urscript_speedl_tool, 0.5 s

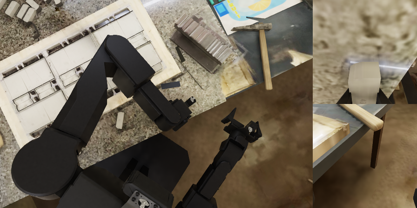R 364 853 41, 51 39 77, 84 -2 -55, 100. L 46 843 31, -18 98 -12, 61 1 -79, 22. Camera 864, 0 99 11, 100 0 0

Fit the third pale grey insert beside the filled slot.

speedl(in_tool([0.000, 0.000, 0.000, 0.00, 0.00, 0.00]), a=5) # right
rq_move(10) # right
speedl(in_tool([-0.016, -0.060, -0.069, 0.19, 0.03, 0.94]), a=5) # left
rq_move(227) # left
